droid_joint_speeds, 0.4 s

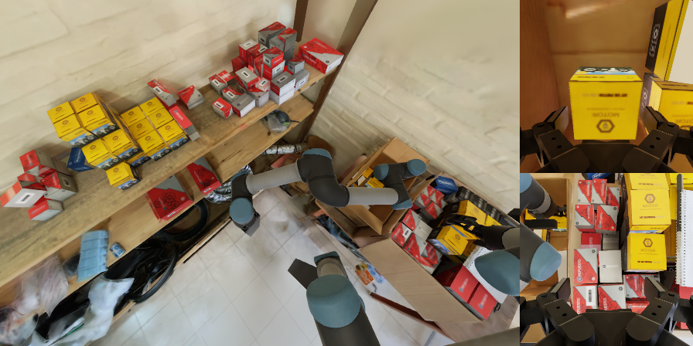R joints -213 -111 99 -96 -82 -23, 427 -376 459, 34 -5 -94, -14 -99 0, 85. L joints -227 -34 47 -110 -85 140, 705 -211 87, 14 -1 -99, 12 99 1, 85. Camera -56 142 1049, 30 25 -92, 65 -76 1

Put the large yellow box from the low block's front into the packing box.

[0.00, 0.00, 0.00, 0.00, 0.00, 0.00, 0.00, -0.03, -0.20, -0.19, 0.36, 0.05, -0.03, 0.00]
